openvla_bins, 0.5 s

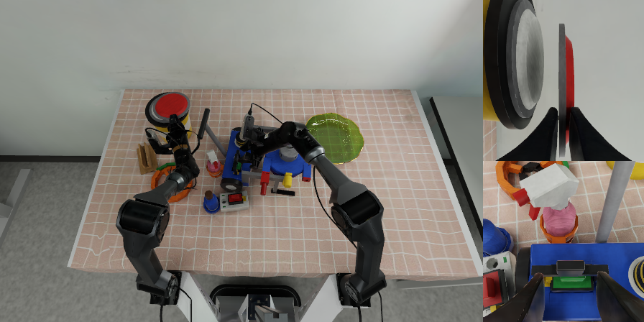R 4 -22 885, -62 27 74, 15 -88 45, 39. L -235 -148 920, -28 -83 49, -3 -50 -87, 8. Camera 947, -2 -47 -88

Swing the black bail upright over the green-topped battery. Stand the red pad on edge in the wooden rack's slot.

132 126 123 128 128 128 101 128 128 128 128 128 128 0
